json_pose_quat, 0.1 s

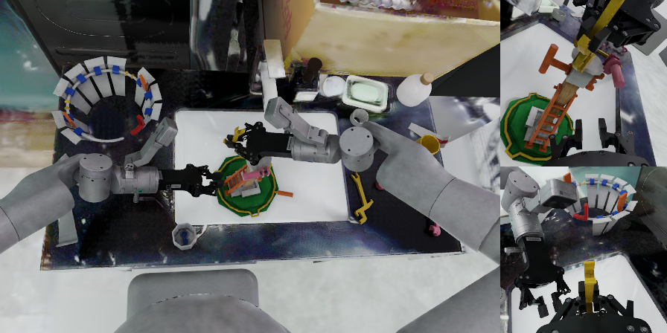R 430 -76 141, 24 87 -44, 96 -26 0, 8. L 370 -45 53, 7 -96 -28, -80 -22 56, 21. Camera 138 10 881, 30 -15 -94, -5 -99 15
{"right": {"position": [0.430, -0.076, 0.141], "rotation": [0.321, -0.675, -0.515, -0.419], "gripper": 0.008}, "left": {"position": [0.370, -0.045, 0.053], "rotation": [0.524, 0.724, -0.341, 0.292], "gripper": 0.021}}

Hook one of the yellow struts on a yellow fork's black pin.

{"right": {"position": [0.431, -0.078, 0.141], "rotation": [0.318, -0.683, -0.507, -0.419], "gripper": 0.000}}
